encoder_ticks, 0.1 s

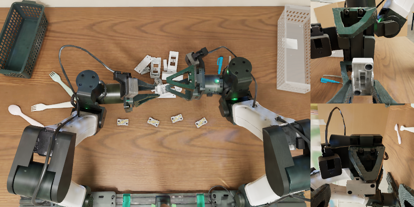R joints 13 99 43 53 -78 82, 318 -16 225, 1 100 -2, 9 -2 -100, 72. L joints -12 97 36 61 76 6, 301 25 215, 5 -100 0, -99 -5 -10, 20. Camera 26 34 899, 33 -1 -94, -1 -100 1
2191,3172,2541,2650,1159,2978,72,1909,3155,2460,2743,2913,2113,20

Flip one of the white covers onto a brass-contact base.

2214,3175,2538,2681,1159,3005,72,1909,3155,2460,2743,2913,2113,14
